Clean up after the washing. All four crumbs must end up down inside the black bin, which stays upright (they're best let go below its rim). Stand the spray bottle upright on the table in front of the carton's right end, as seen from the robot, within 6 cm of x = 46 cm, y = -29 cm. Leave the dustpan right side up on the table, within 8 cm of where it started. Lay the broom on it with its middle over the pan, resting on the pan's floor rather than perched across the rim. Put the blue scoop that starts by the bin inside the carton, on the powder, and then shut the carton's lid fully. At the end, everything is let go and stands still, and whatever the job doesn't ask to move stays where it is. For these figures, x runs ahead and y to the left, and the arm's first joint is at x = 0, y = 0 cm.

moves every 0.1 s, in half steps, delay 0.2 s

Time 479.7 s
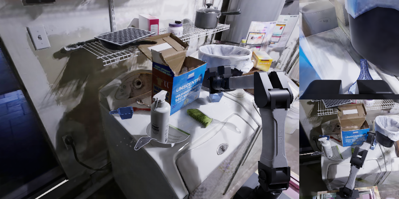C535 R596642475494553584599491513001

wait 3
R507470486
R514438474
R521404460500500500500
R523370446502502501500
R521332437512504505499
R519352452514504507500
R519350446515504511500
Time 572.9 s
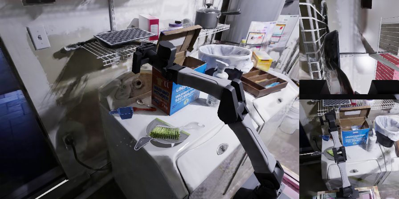C535 R490562457433478571515402484020

R521494484
R525490483496506499500
R528486482495506497500
R530482480495508497500
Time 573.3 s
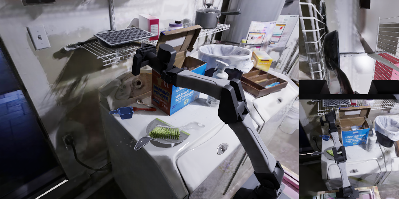C535 R490564456434476571516403482020

R532480479495508497500
R528480480496508499500
R525480483496508499500
R523480486498508499500
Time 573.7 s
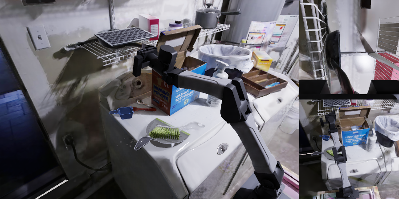C535 R491564455434476571516403483020

R524480488498506499500
R524480488498506499500
R524480488497506497500
R522478488498506499500
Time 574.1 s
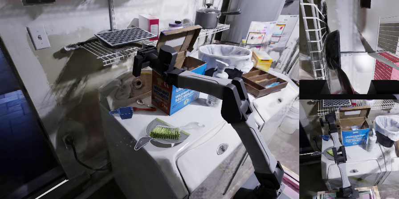C535 R492564455435476572516403483020

R516480492
R511484495
R508490498
R506492498
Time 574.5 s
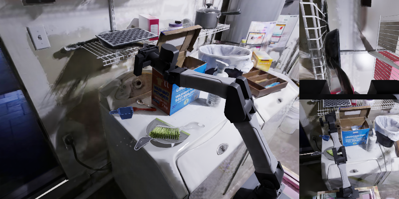C535 R493563454436478574514402484020

R504494501
R504494501
R502494501
R502494499
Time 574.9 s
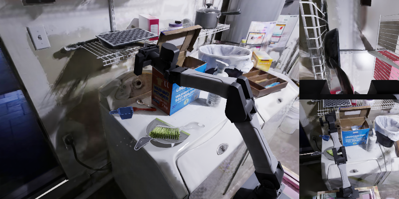C535 R494563453436479574514402484020

R502494499
R500494500
R500494500
R499494498
R502494499
R502494499
R500496500
R499494498
R500494500500500500520
R502494499500500500520
R498500501498498501514
R488520503495496497500
R485524504495494497500
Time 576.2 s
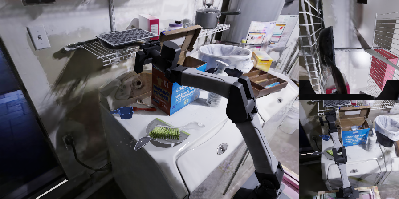C535 R496559453438476575515403481041

R486520502498494499500
R486518504498494499500
R488518503
R488518501
R486516502
R486516502
R488516503
R490516503
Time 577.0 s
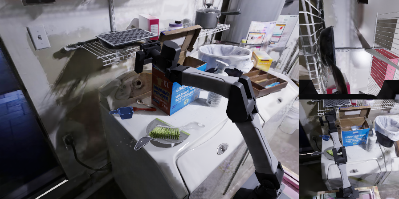C535 R495559453437477574515403482040

R493516504
R493516504
R495514505
R495514505
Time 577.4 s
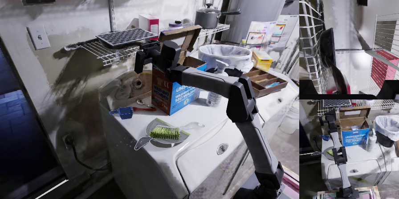C535 R495559453436476573516403482040

R497514505
R497514505
R499512504
R499512504
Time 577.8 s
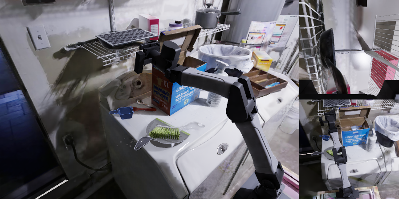C535 R494559453436476573516403482040

R499512502
R499512502
R499510502
R501510504
R501510504
R501508502
R501508502
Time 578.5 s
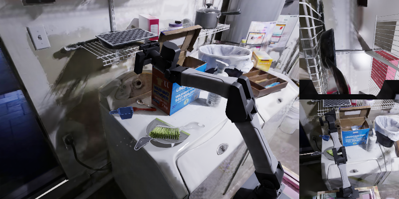C535 R494560453436476573516403482040

R501508502
R501508504
R501508502
R501506502
R501504502
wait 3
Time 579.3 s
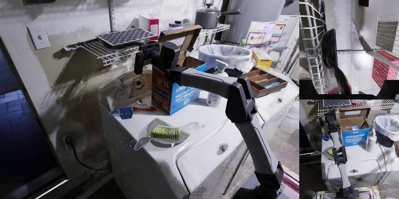C535 R494561453436477573515403483040

hold
R492500492
R484500486500498500500
R483498484
R481498482
R482496480
R485494481
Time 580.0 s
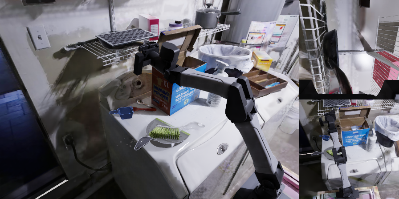C535 R492562452435478573515402484040

R487492483
R493492487
R496494491502516501481
R500496494503528503481
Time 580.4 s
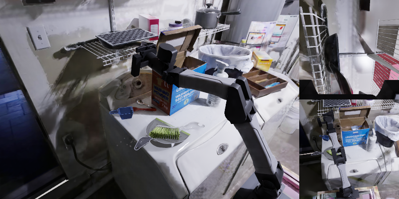C535 R490562450435478572515402484040

R505496495503538503479
R509498494502544501500
R514496496502534499492
R518494499502524499508
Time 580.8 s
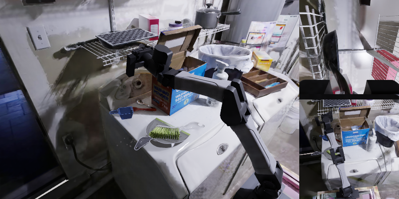C535 R488562449445476580515403481000

R521492503502516499500
R517490502502510499500
R513490501504506499500
R510490499504506499500
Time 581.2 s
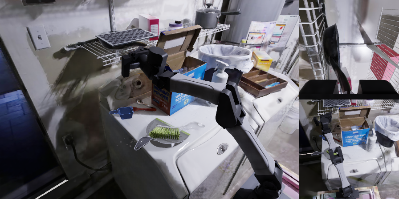C535 R489563448451477584513403480006

R506490498
R506490498
R504490499
R502494499
